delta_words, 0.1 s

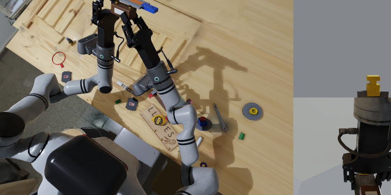R -74 320 270, -42 -56 71, -47 -54 -70, 30. L -129 301 320, 31 -84 44, -47 -54 -70, 44. Camera 763, -10 97 20, 99 10 0

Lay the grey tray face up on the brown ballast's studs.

R right 0 tipaway 0 close 30 L right 8 near 5 tipaway 0 close 44
